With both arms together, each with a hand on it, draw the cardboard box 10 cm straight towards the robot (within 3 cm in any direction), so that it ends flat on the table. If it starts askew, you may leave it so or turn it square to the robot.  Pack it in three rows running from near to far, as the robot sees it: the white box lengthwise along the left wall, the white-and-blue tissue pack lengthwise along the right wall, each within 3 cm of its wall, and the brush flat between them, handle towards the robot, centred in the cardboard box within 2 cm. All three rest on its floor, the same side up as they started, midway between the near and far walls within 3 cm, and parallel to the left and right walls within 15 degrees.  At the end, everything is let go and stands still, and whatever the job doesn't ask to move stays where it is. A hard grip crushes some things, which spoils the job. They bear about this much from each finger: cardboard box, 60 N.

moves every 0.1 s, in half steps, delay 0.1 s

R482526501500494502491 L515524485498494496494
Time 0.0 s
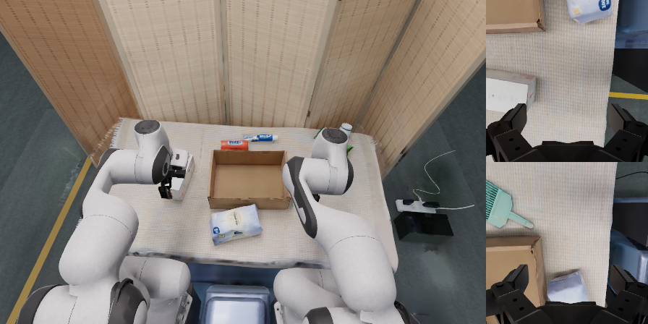C555 R559738377498600500494499400085e553655258 L435741385502600499496500400085e427654267

R464550500502488506491 L530546470495488490494
R434592502503476510480 L555586447493478482486
R410628501503468514486 L574616428491472478490
R398650498503464514475 L588634415491466476483
R396660498503462514485 L591640409491464474490
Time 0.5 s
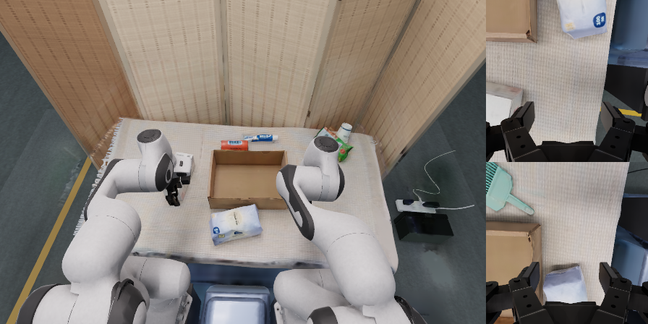C555 R548751377493600502506502400061e555654263 L443754377512599494508493401067e427654267

R404660499503464514474 L584640415493464476484
R412658503501466514484 L576638424493466476492
R430654508499476510492 L561636445495476484494
R447652511498486506500 L544640466498486494500e674488567
R463646514496494502500 L525642487502494500500e637470623
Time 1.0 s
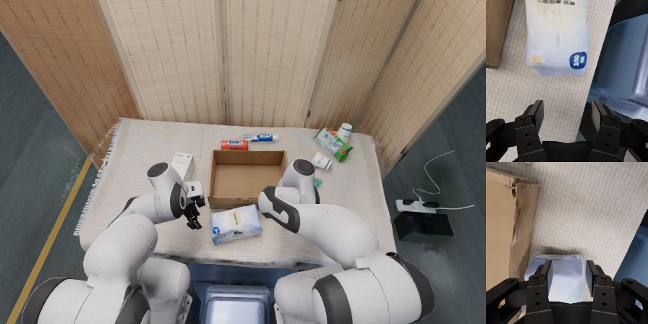C555 R532777378485599503523507403035e557648281 L459777365528596492524485404051e432653272

R473640516 L520644499e582458678
R483622511 L516630497
R489604511 L516606497494502500500
R495570512 L516570501494502498500
R497544512 L514540505
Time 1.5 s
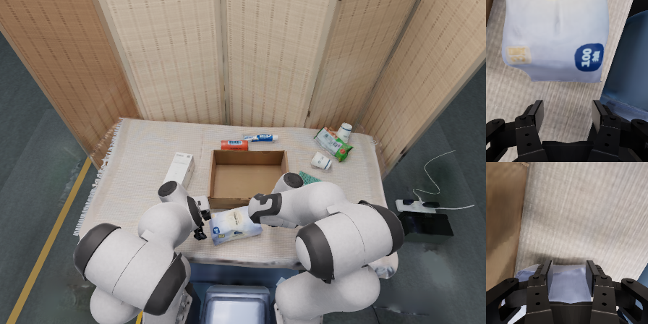C555 R528796378485599501524505403035e552647304 L460797364525597494526487404051e445649290

R499524512 L512520507
R501512510 L508510508
R500508506 L504504506
R500508504 L502504504
R500508502 L500504502
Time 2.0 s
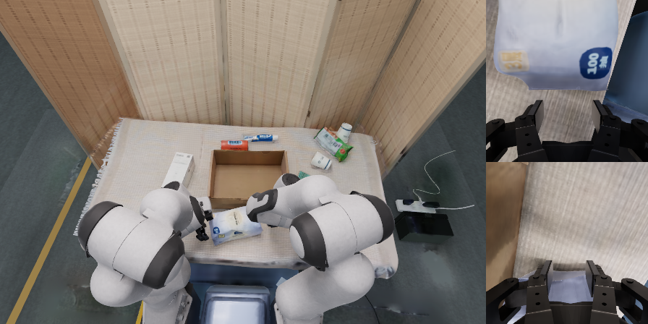C555 R528798379485599501524505403035e550648310 L462799364526596493525486404051e444648300

R500508502
R500506502
hold
hold
hold
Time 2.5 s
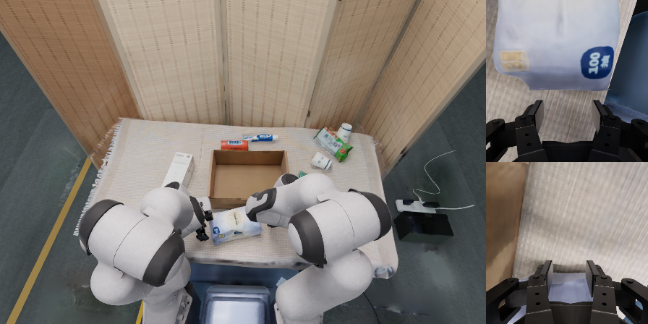C555 R528800380486599501525505403035e549648311 L462800365526596493525486404051e444648301

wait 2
R486498495 L514500503
R473498491 L526500507
R461498490 L537500510
R457498488 L543500510
R435498486500508498500 L501500514498502500500
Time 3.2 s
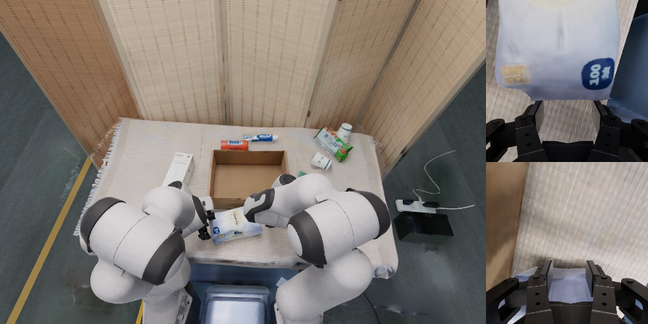C555 R524799379485599501527505404035e548648311 L465799366527596493523487404051e443648302

R417500485498516498500 L457500518496508500500
R387500478496524498500 L413500527496518500500
R362500473496528498500 L386498532494524498500
R350500472496528496500 L375498531492526494500
R350500474496530496500 L376496533492528494500
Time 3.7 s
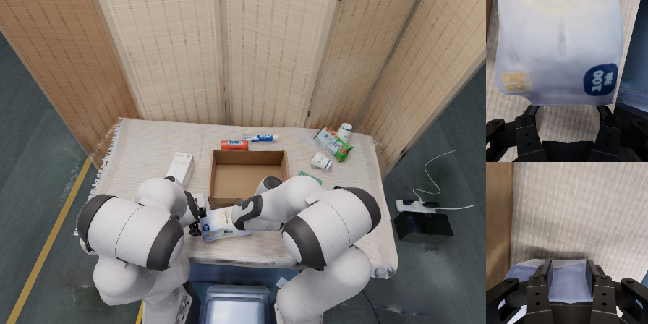C555 R507799376486599502514504401035e544649312 L449800370523597491514488402051e440647307

R353502478496530496500 L380496533492528494500
R355502480496532496500 L384496534492530494500
R353504486496528498500 L385496530490526495500
R353504490494524498500 L385498524490522495500
R351504494494522498500 L383500520488518495500
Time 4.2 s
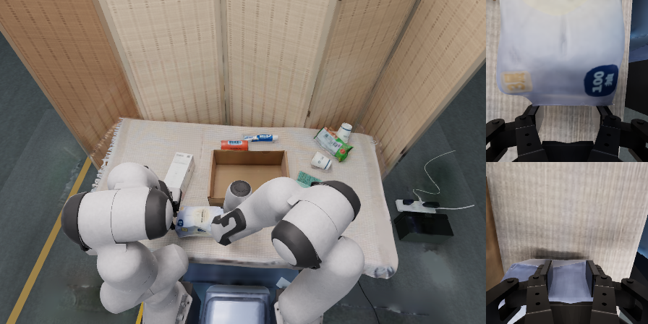C555 R482799372488599503498502400035e537651315 L424800377521597487498487401051e431648316

R352504496494520496500 L383500516488516495500
R350504496494518496500 L381500517488516495500
R350504498494518496500 L381500515488516495500
R368504501494516496500 L398502512488514495500
R384504504494514496500 L414502509488514497500
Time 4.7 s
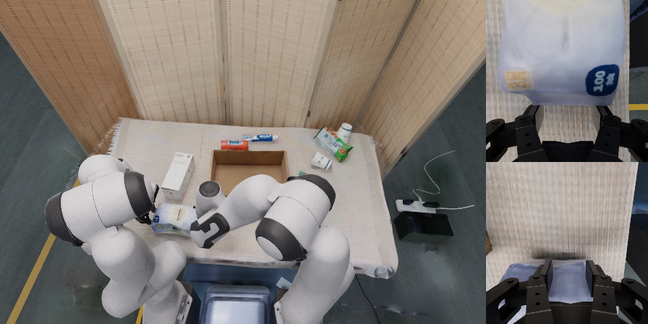C555 R457799370488599501489499401035e528655320 L399799382520597483489485402051e420649323

R432504506496512496500 L442502503490510497500
R472504506498508496500 L460502498490506497500
R514502501500506496500 L462500496490504497500
R544502496500504496500 L454498495490504499500
R556480493500504496500 L456466492490504499500
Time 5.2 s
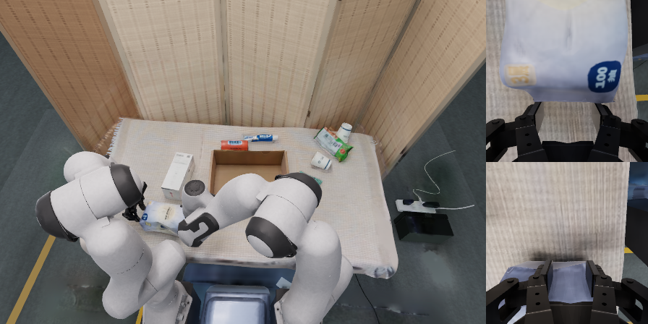C555 R450800371488599499485497401035e524657322 L390800385521596482485485402051e414651326

R562458493 L461436490490504501500
R574420490 L469390488492502500500
R585388485 L473350485492502502500
R605372484 L507330488496502506500
R619366485 L540326490500498508500
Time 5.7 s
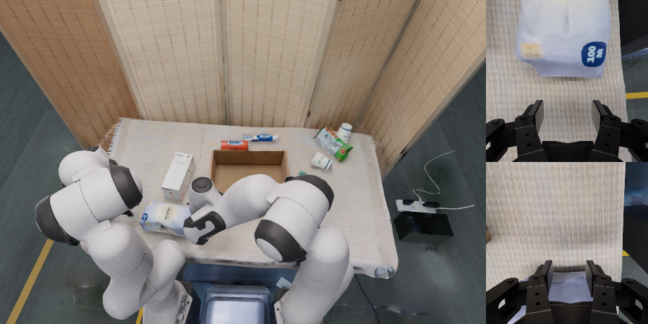C555 R459791371489599499484497401035e532653316 L384785387522595479484482403051e419650321

R638384496502498496500 L598370493505496510500
R649402506502494494500 L642416494507494514500
R657432521502492492505 L670460493505490516500
R658454531501490490505 L678486486505488518500e585502403
R656472540501490490506 L670496487507486520500e569506408
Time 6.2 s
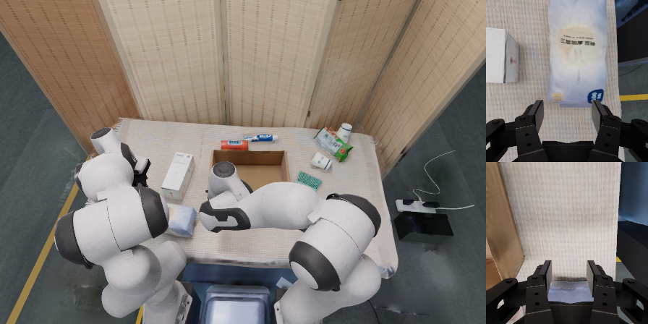C555 R480775376490599499487498401040e547647302 L408769392518597484486487402051e435647307

R655482546501490488500 L662500491511486519500
R653488548501488488505 L656498495511486519500
R651488548499488488500 L654498498513484519500
R649486546499488488505 L650498500513484519500
R647486546499488488500 L650498502513484519500
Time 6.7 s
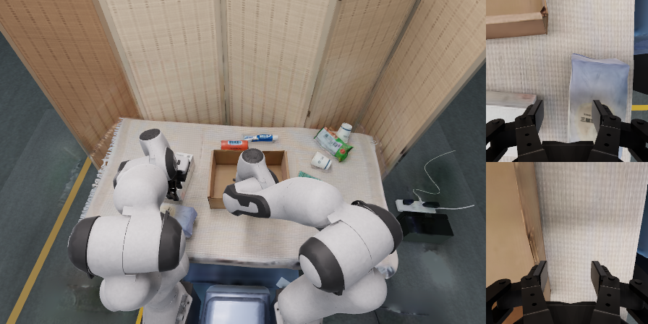C555 R506774388494600500493499400047e553647299 L441770395510599491492492401051e443648299

R643486546499488488500 L648500504513484519500
R641488546499488488500 L647502508513484517500
R628500539499492490500 L635514511511486513500
R618514532497494490500 L621526513507488510500
R595526519498496492500 L593540511502492506500
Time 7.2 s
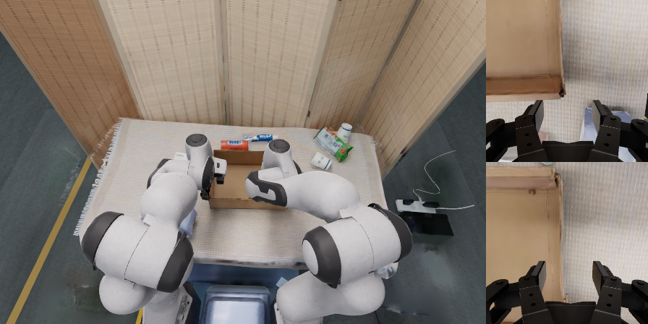C555 R529773397497600501499501400049e556647301 L470772397502600500498500400051e447649298

R575532514498496492500 L571546512500494504500
R549524509500498494500 L537536512498494502500
R530516504500498494500 L513522509498494502500
R518506503 L496510508498494502500
R514500501 L490504507500494504500
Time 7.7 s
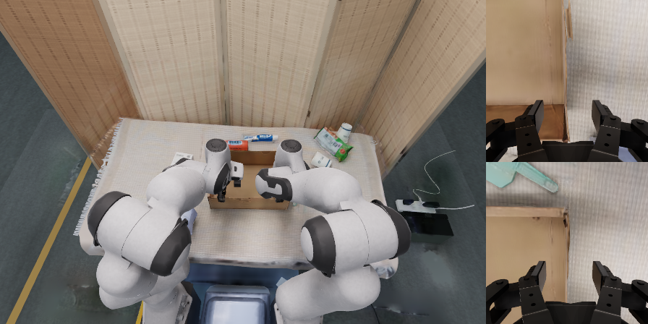C555 R537778398498600499500499400049e556647304 L480777398503600500499500400051e446648306

R514498501 L488500505500496506500
R514498501 L490500503500496508500
R512498501 L492500500500496506500
R510498499 L494500498
R504498500 L496500498
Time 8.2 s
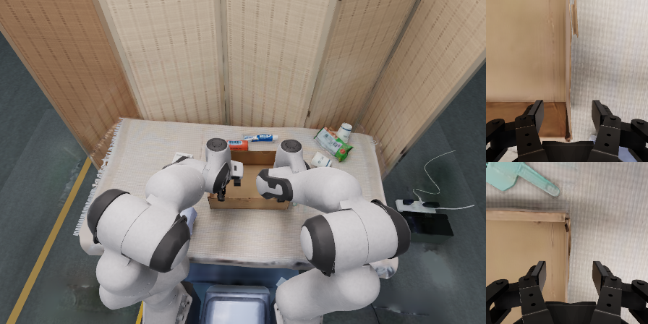C555 R539778399500600500501500400049e556647304 L479777399500600500501500400051e445648307

L498500496
R498498498 L498500496
R498498498
hold
L498500496
